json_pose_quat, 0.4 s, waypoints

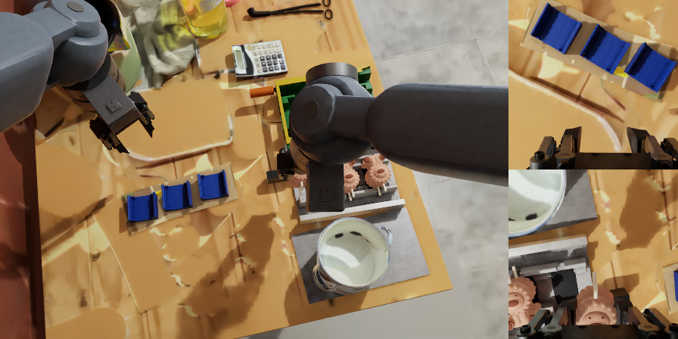R 433 -20 100, 13 11 -98, -4 99 11, 36. L 492 262 108, 0 1 -100, -65 76 0, 47. Camera 158 -8 868, 35 8 -93, 3 -100 -7
{"right": {"position": [0.433, -0.020, 0.100], "rotation": [0.068, -0.017, 0.996, 0.055], "gripper": 0.036}, "left": {"position": [0.492, 0.262, 0.108], "rotation": [0.002, -0.346, 0.938, 0.002], "gripper": 0.047}}

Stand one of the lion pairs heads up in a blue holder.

{"right": {"position": [0.430, 0.047, 0.103], "rotation": [-0.063, 0.143, 0.977, 0.145], "gripper": 0.000}, "left": {"rotation": [0.003, -0.346, 0.938, 0.002], "gripper": 0.048}}
